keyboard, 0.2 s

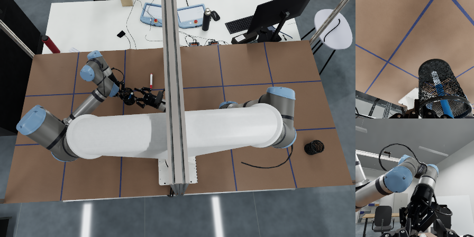R -285 1270 642, -91 -28 31, 32 0 95, 50. L -377 1324 638, 36 81 -46, 79 0 62, 9. Camera 1615, -1 94 35, 100 1 0

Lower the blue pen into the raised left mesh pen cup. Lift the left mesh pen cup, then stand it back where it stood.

R> d26 r14 s9 z38 L> a2 s1 x9
